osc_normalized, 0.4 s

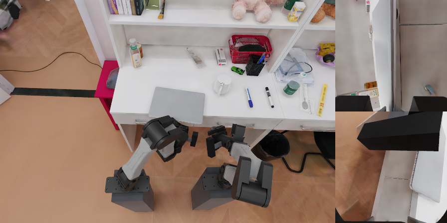R 250 -218 15, 58 49 -65, 69 13 71, 56. L 331 6 17, 94 -19 -28, -27 8 -96, 15. Camera -170 47 959, 51 -2 -86, -3 -100 0

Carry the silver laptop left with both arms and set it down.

[0.168, 0.102, -0.001, 0.050, -0.229, 0.143, -0.68, -0.042, 0.175, -0.012, 0.087, 0.079, -0.420, -0.68]
